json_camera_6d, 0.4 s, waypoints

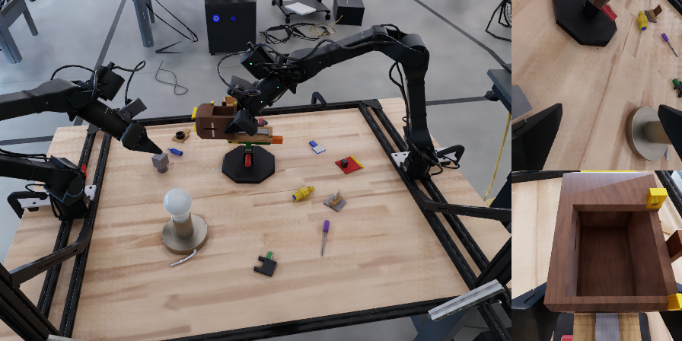R -71 -130 967, -72 50 49, 2 -68 73, 66. L -258 -55 908, 74 50 45, 42 18 -89, 79. Camera 726, 0 -73 -69
{"right": {"position": [-0.071, -0.130, 0.967], "rotation": [-0.696, -0.534, -0.480, 0.023, -0.684, 0.729], "gripper": 0.066}, "left": {"position": [-0.258, -0.055, 0.908], "rotation": [0.523, -0.849, 0.074, 0.423, 0.183, -0.888], "gripper": 0.079}}

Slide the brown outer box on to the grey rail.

{"right": {"position": [-0.049, -0.129, 0.966], "rotation": [-0.696, -0.530, -0.484, 0.019, -0.687, 0.726], "gripper": 0.025}, "left": {"position": [-0.258, -0.058, 0.906], "rotation": [0.517, -0.854, 0.054, 0.416, 0.196, -0.888], "gripper": 0.080}}
